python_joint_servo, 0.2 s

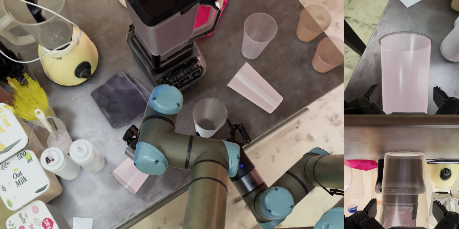R joints 97 -67 145 -79 98 -179, 499 -143 82, 100 0 1, 0 100 1, 87. L joints 47 -61 94 -104 -80 28, 517 70 49, -11 35 -93, 95 31 0, 87. Camera 303 107 1218, 23 -15 -96, -54 -84 0
right.servo_j([1.702, -1.165, 2.522, -1.372, 1.705, -3.129])
right.gripper.move(0.087)
left.servo_j([0.820, -1.072, 1.643, -1.813, -1.399, 0.490])
left.gripper.move(0.087)

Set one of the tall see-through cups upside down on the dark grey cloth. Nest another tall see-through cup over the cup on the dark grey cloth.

right.servo_j([1.688, -1.150, 2.476, -1.335, 1.692, -3.129])
right.gripper.move(0.086)
left.servo_j([0.826, -1.059, 1.679, -1.861, -1.396, 0.496])
left.gripper.move(0.086)
